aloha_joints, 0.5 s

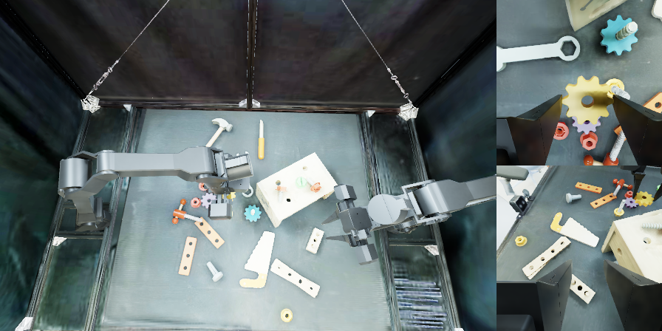R joints 34 47 43 -41 0 0, -53 -210 185, -15 69 -70, 98 21 0, 33. L joints -7 112 90 -57 1 10, 72 58 85, 1 -17 -98, -100 0 -1, 52. Camera -158 2 889, 37 -1 -93, 0 -100 1
[-0.114, 1.961, 1.566, -1.003, 0.023, 0.179, 0.61, 0.597, 0.816, 0.756, -0.721, -0.001, 0.001, 0.39]

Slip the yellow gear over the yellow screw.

[-0.240, 1.929, 1.512, -0.975, 0.003, 0.022, 0.56, 0.597, 0.816, 0.756, -0.721, -0.001, 0.001, 0.39]
